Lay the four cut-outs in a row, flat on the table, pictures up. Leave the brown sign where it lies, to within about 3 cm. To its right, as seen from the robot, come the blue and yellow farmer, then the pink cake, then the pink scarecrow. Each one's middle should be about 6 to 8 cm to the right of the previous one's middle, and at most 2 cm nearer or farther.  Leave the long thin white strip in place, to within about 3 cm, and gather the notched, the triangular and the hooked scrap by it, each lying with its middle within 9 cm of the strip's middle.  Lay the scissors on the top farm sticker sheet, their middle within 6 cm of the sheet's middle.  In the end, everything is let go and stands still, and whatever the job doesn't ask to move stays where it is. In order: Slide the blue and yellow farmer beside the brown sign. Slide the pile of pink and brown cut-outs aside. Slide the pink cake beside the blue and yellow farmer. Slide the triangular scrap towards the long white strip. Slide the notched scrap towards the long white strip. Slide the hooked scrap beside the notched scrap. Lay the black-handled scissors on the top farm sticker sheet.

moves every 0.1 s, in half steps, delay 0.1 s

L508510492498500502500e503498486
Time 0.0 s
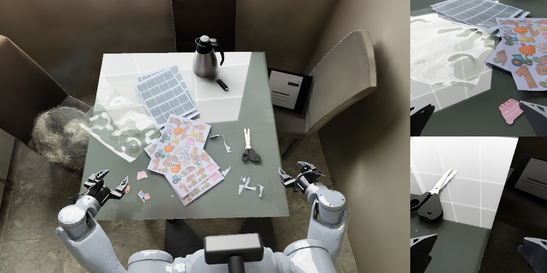C567 R584764329472559576594503533080e585749208 L410761317526556578595501468079e441750208

L528534467491502504500e510488455
L555560437484506507500e521474417
L575572412478510507500e526458395
L581568403478510505500e526446391
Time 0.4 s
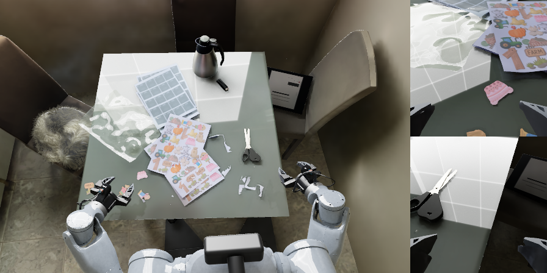C567 R584764329472559576594503533080e585749208 L419770307526564572594502465079e444746196

L573550414481508502500e525444407
L550532440487506501500e515458440
L525514473494502501500e508480473
L508504492
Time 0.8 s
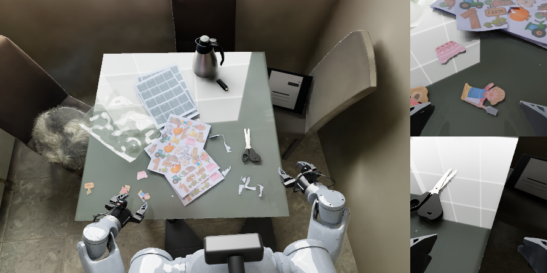C567 R584764329472559576594503533080e585749208 L429777295527570565592500461079e447738183

hold
hold
hold
L502502502500500500460
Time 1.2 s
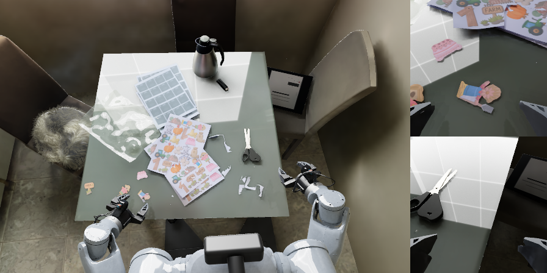C567 R584764329472559576594503533080e585749208 L429777295527571565592500461079e447738182

L503504505500500500460
L505506507500500500460
L505506507500500500464
L505506507500500500476
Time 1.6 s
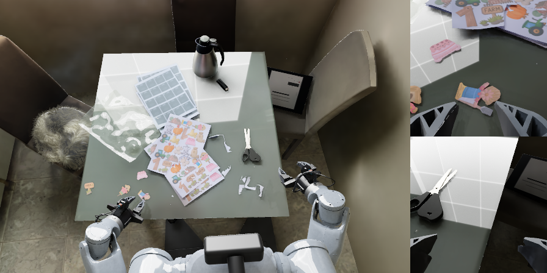C567 R584764329472559576594503533080e585749208 L430778295527571565592500461026e447738182

L503506507500500500491
L503506507
L503506507
L503506507
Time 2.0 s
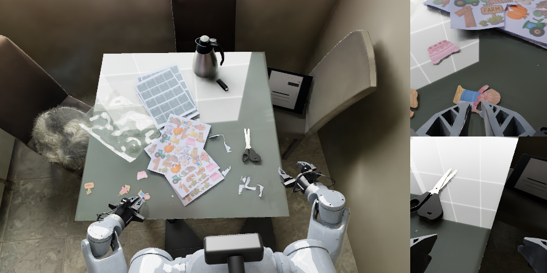C567 R584764329472559576594503533080e585749208 L431779297528571565592500461009e447739183

L503506507
L503506507
L503506505
L503506505
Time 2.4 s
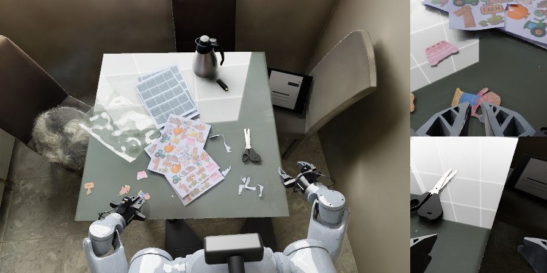C567 R584764329472559576594503533080e585749208 L431780298528571565592500461009e447739184

L503508507
L503508507
L503506505
L503508505
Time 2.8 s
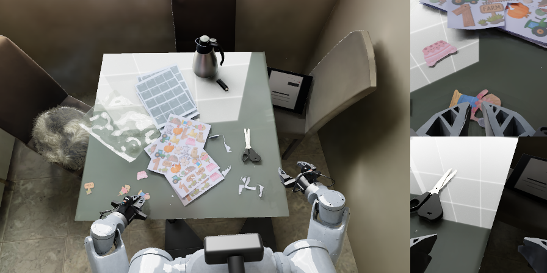C567 R584764329472559576594503533080e585749208 L432781299528571565592500461009e447740184

L503510505
L503510505
L501506504
L501506504
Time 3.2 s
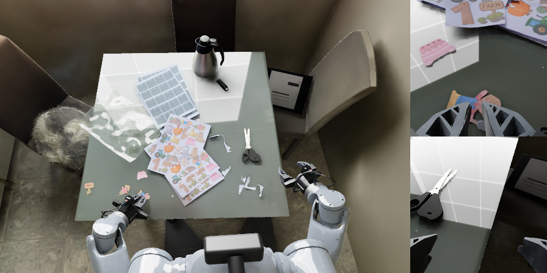C567 R584764329472559576594503533080e585749208 L433783299528571565592500461009e447740185

L501508504
L503510505
L501508504
L502508502
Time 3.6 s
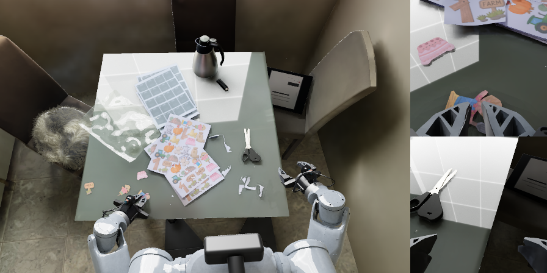C567 R584764329472559576594503533080e585749208 L433784300527571565592500461009e447741185

L500510502
L500510500
L500508500
L500510500
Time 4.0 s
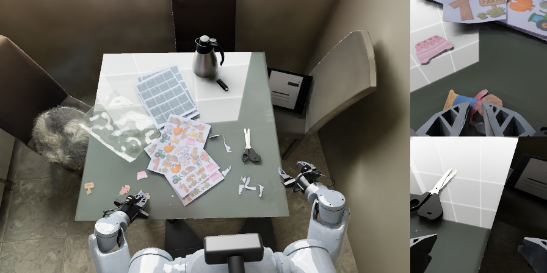C567 R584764329472559576594503533080e585749208 L433786300528571565592500461009e448741185

L500500500
L500500500
hold
hold
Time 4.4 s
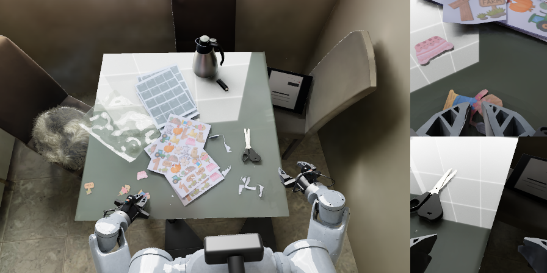C567 R584764329472559576594503533080e585749208 L433786301527571565592500461009e448741186

L498506498
L497510497
L491510494
L486510491
L471508483
